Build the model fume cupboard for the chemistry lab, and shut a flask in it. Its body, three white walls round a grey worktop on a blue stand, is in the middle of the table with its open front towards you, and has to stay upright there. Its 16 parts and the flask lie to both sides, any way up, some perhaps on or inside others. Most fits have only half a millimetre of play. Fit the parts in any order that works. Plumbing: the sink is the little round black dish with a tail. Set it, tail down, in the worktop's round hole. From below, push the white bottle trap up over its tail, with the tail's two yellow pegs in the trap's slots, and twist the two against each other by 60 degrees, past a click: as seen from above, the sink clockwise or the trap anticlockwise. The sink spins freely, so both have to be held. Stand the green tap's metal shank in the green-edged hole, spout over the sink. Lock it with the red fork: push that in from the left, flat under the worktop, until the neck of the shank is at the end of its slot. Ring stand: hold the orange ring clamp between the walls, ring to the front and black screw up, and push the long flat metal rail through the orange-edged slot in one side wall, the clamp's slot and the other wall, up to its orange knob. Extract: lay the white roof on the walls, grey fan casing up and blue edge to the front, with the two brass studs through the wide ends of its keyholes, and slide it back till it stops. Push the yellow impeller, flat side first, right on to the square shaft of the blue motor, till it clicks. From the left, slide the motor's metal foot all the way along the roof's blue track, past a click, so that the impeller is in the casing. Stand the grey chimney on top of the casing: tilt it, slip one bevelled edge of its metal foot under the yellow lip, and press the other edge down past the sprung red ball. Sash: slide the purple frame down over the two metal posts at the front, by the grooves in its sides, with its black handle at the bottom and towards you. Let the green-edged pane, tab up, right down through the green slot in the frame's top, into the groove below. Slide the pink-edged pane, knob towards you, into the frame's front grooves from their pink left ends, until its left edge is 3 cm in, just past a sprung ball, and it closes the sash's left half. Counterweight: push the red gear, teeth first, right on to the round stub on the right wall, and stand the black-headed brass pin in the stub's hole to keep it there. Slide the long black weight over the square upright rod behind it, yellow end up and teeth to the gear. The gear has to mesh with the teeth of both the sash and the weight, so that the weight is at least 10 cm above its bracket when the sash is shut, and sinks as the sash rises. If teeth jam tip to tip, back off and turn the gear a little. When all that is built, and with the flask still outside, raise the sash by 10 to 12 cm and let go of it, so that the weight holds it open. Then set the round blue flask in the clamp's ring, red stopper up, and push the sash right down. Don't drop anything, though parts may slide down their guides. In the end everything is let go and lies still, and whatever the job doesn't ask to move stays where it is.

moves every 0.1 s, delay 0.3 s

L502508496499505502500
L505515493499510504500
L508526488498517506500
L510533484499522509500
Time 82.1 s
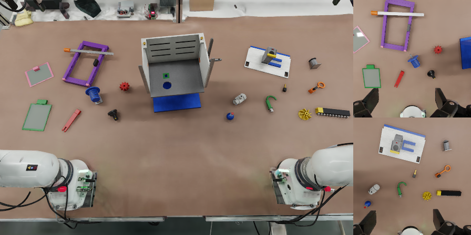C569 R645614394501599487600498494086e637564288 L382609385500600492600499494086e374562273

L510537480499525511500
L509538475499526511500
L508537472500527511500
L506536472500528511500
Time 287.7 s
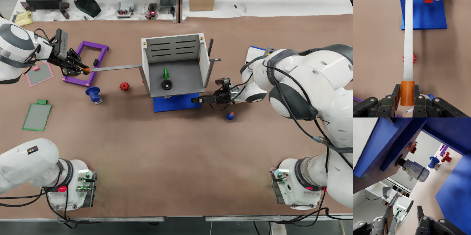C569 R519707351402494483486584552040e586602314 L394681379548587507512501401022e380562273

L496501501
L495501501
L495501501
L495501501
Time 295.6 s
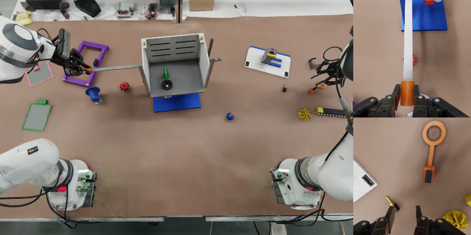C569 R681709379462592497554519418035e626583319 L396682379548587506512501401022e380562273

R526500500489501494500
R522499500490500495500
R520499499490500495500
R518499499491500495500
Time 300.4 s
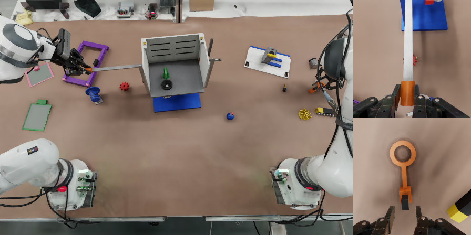C569 R690721376471594482549498413035e626594329 L396682379548587507512501401022e380562273

R509514505
R509514505
R509514505
R508513504
R507510503
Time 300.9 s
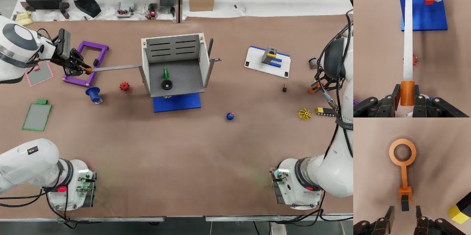C569 R690722376471594482549499413035e626594330 L396682379548587507512501401022e380562273

R505505503
R503501504
R500498504
R499497503
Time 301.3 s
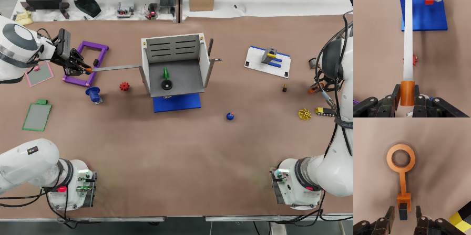C569 R692726376471594483549500413035e627597331 L396682379548587507512501401022e380562273

R498497501
R498497499
R497497498
R497498498
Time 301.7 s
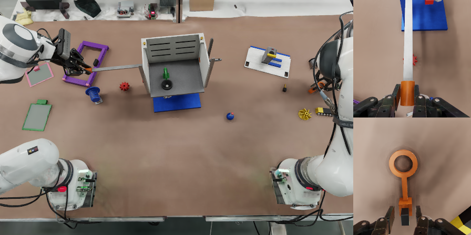C569 R693726377473595483550499414035e627598332 L396682379548587507512501401022e380562273

R497498498
R498498498
R498498498
R499498499
R499498499
R499498499
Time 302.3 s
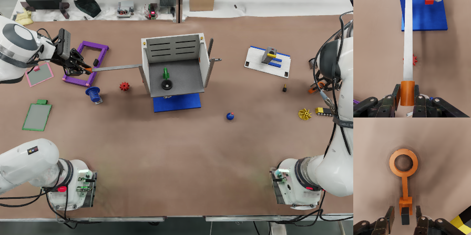C569 R692726377472595483550499414035e627598332 L396682379548587507512501401022e380562273

R499498499
R498498499
R498498499
R498498499
R498498499
R499498499
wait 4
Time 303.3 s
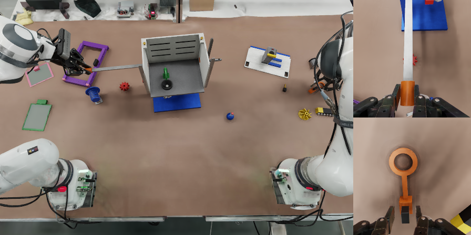C569 R692726377471594484550500413035e627597332 L396682379548587507512501401022e380562273

R501500500499500499466
R501500500499500499466
R501500500500500499466
R501500500500499499480
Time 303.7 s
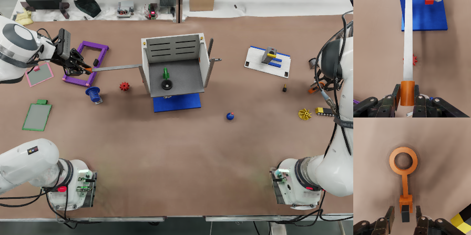C569 R692725377471594484549500413034e627597332 L396682379548587507512501401022e380562273

R501500500500499499488
R501500500500499499488
R501500499500499499488
hold
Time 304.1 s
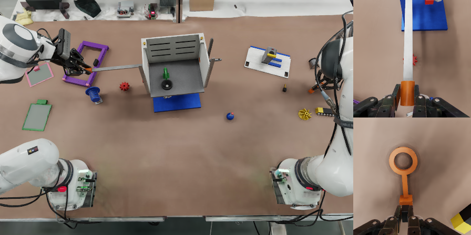C569 R692725377471594484549500413012e627597332 L396682379548587507512501401022e380562273

R502501499
R502501499
R501501498
hold
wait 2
